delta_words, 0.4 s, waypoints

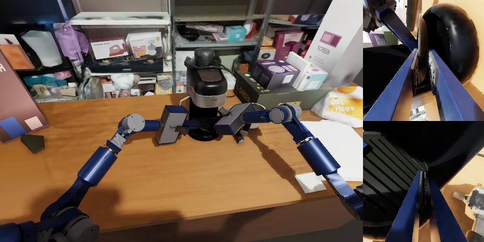R 144 514 597, -49 60 63, 69 -17 70, 2. L 63 505 555, 80 39 46, -34 92 -19, 12. Base. Head -2 42. Camera 557, 0 66 75, 100 0 0

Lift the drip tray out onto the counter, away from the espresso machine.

R right 2 up 5 near 6 tipaway 0 open 1 L up 3 tipaway 0 close 10 B500500500
